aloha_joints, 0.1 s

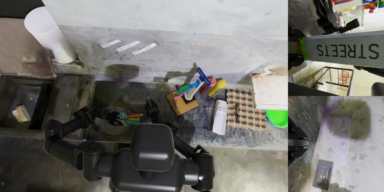R joints -3 -24 56 -97 -21 1 -35, 442 8 90, 93 31 -22, 33 -94 6, 12. L joints -32 67 -86 -90 43 -40 -53, 256 156 127, -17 -95 -25, -98 18 0, 24. Camera 37 29 1284, 34 2 -94, 8 -100 1
[-0.554, 1.172, -1.503, -1.569, 0.755, -0.695, -0.924, 0.22, -0.058, -0.415, 0.978, -1.693, -0.365, 0.024, -0.616, 0.11]

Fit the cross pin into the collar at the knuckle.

[-0.554, 1.172, -1.503, -1.569, 0.755, -0.695, -0.924, 0.00, 0.084, -0.453, 0.850, -1.807, -0.201, 0.037, -0.593, 0.00]
